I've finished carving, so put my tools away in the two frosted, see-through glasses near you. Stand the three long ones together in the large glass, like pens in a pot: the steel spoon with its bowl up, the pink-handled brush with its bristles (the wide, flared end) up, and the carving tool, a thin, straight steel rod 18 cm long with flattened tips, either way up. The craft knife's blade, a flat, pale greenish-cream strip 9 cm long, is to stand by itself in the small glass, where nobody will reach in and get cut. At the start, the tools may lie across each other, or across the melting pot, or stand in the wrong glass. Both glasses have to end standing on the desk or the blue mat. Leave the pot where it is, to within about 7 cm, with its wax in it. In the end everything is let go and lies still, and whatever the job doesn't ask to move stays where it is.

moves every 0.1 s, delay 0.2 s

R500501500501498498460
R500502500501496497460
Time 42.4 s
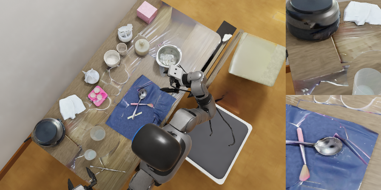C576 R525754330420559513523509597082e575750295 L434757229448530580583495556082e494764198

R498503499503491493464
R497505498504487491484
R496508497504485488494e511478509
R495510497504484488500e511475510
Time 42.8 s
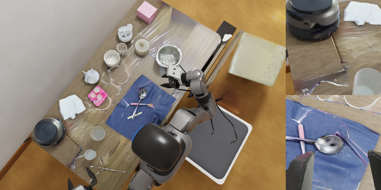C576 R524754329422562508516506599035e575748297 L434757229448530580583495556082e494764198

R490510494504483488500
R488510494504483489500
R488511495504484489500
R489511496504485490500
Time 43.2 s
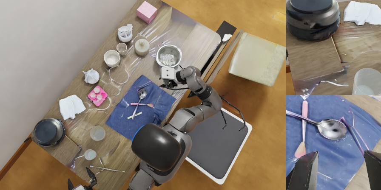C576 R522758328432574498497500600032e578740301 L434757229448530580583495556082e494764198

R491509497504489492500e497485513
R491509498504490492500e496484513
R489509496503489492500
R489508496503490493500
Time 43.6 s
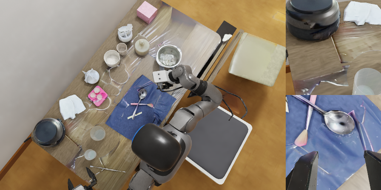C576 R518762326443582491479497598032e576736307 L434757229448530580583495556082e494764198

R490509496503490493500
R489509496503490492500
R489510496503489492500
R489511496502489492500
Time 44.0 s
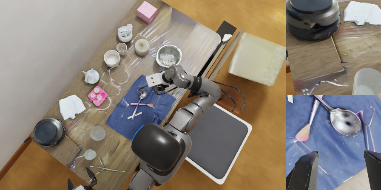C576 R514765325453587487466495594032e573731312 L434757229448530580583495556082e494764198

R490511496503490492500
R489511496503489492500
R494508497502494494500
R494509498502494494500
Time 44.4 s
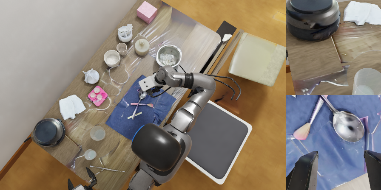C576 R510768323463592485452495588032e567727317 L434757229448530580583495556082e494764198

R493509498502492493500
R490510498503490491500
R492513497503489490500
R493514498504490489500
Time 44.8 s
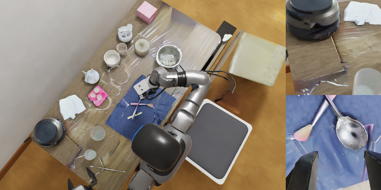C576 R506770321471594483442498582032e561726321 L434757229448530580583495556082e494764198

R494514498504490490500
R494513500505490491500
R494512501505490491500
R492509501505490492500
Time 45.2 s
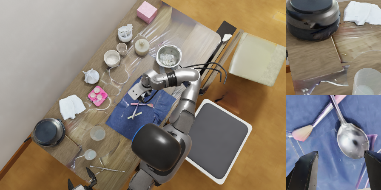C576 R503775319485597483431502573032e551726325 L434757229448530580583495556082e494764198

R494506502504493495500
R495505503504494495500
R494504502504493496500
R491503502504492496500
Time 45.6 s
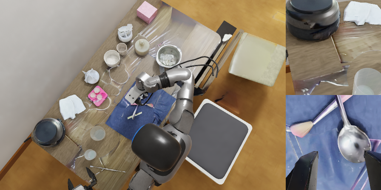C576 R501779318496599485424507565032e544728326 L434757229448530580583495556082e494764198

R493504502504493496500e485494502
R493502503503495498500e488492502
R495502502502495497500
R496503501502495497500
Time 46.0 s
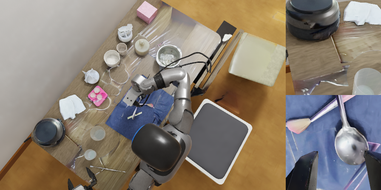C576 R499781318503599489419509558032e540728326 L434757229448530580583495556082e494764198

R493501501503494497500
R493501502503494498500
R493500503503494499500
R493500503503495499500
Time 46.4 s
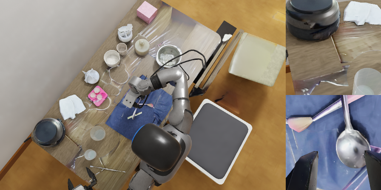C576 R499783317510599489416514553032e536727326 L434757229448530580583495556082e494764198

R493498503503496500500e491491500
R493498503503496500500e490490500
R496500501501496498500
R496501501501496498500
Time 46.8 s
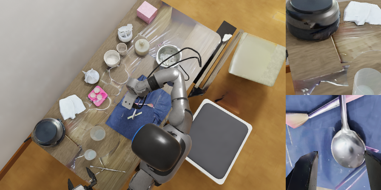C576 R498784318514599493414515548032e533727326 L434757229448530580583495556082e494764198

R494500501502495499500
R494499502502495499500
R493499502503495499500
R492498503503496500500e490492499
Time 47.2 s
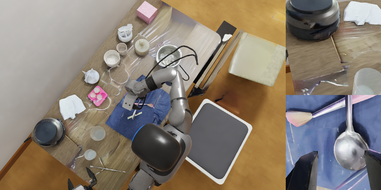C576 R499786317519598494412520544032e531726326 L434757229448530580583495556082e494764198

R493498503503496500500e490491499
R494499502502495499500
R496500501501496499500
R494498501
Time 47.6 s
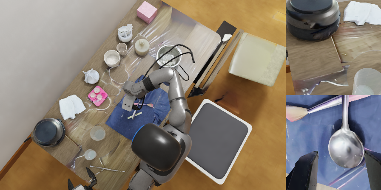C576 R498786318522598498411521540032e528725325 L434757229448530580583495556082e494764198

R494496502
R493495501
R493495501
R493495502
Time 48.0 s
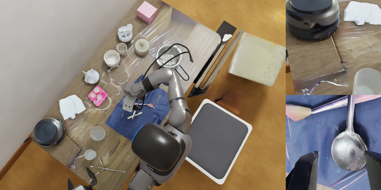C576 R499787318524597498410523538032e527725325 L434757229448530580583495556082e494764198

R495497501
R496498501
R497498500
R498499500
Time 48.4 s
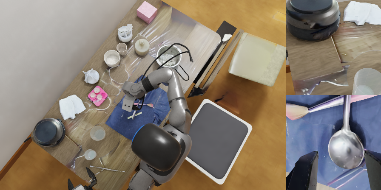C576 R498786318523597499410522537032e527724325 L434757229448530580583495556082e494764198

hold
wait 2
R500506500
R501512500
R503516501
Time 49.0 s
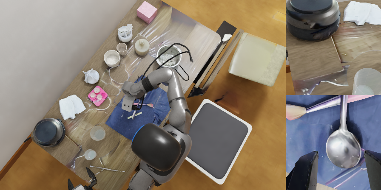C576 R497786318522598499410521537032e527724325 L434757229448530580583495556082e494764198

R504514502
R504513501
R503514501
R504514500
